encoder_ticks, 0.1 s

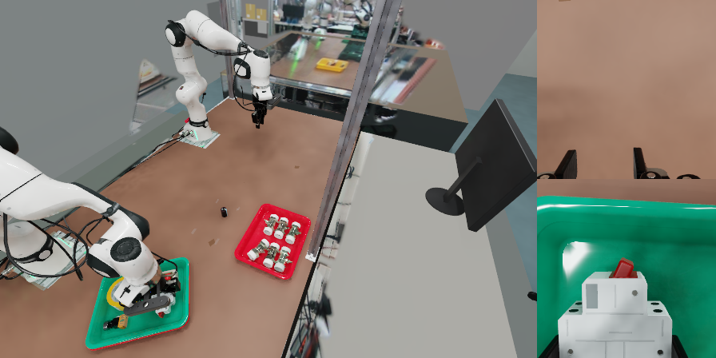R joints 16 21 -8 -126 3 144 56, 545 -445 64, -2 -2 -100, -76 -65 3, 77. L joints 8 -3 -19 -117 -1 113 -10, 521 413 307, -1 0 -100, -1 -100 0, 46. Camera 1007 -563 968, -29 65 -70, 91 42 2
2227,2283,1962,619,2084,3691,2681,77,2134,2016,1835,714,2031,3333,1933,46

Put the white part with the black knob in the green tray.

2222,2299,1966,616,2108,3724,2690,37,2134,2016,1835,714,2031,3333,1933,46
